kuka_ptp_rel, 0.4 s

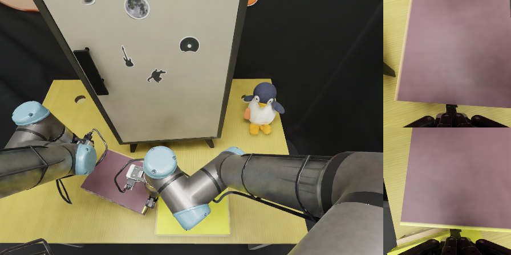R joints 129 -67 125 -155 -84 146, 298 127 126, 4 17 -98, 96 -28 -1, 0. L joints 85 -77 135 -146 -100 -78, 401 374 128, -5 -17 -98, -96 28 0, 0. Camera 79 -6 902, 53 2 -85, 1 -100 -1

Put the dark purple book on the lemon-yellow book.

R: PTP_REL {A1 -1.68, A2 -1.77, A3 2.93, A4 -0.99, A5 0.10, A6 -3.16}
R: GRIP(0.0)
L: PTP_REL {A1 -2.74, A2 -1.28, A3 2.44, A4 -2.26, A5 -0.04, A6 -4.35}
L: GRIP(0.1)
